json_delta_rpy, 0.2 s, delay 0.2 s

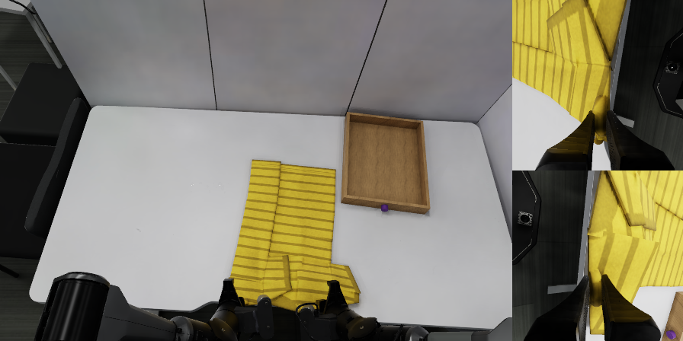R 118 -91 58, 40 24 -88, 89 14 44, 12. L 111 99 58, 47 -10 -88, -88 -13 -45, 12. Camera -50 50 960, 49 3 -87, 7 -100 0

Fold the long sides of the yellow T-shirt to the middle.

{"right": {"position": {"x": -0.4, "y": 0.1, "z": 0.2}, "rotation": {"roll": 0.0, "pitch": 0.1, "yaw": -0.3}, "grip": 0.00}, "left": {"position": {"x": 0.4, "y": -0.1, "z": 0.5}, "grip": 0.00}}
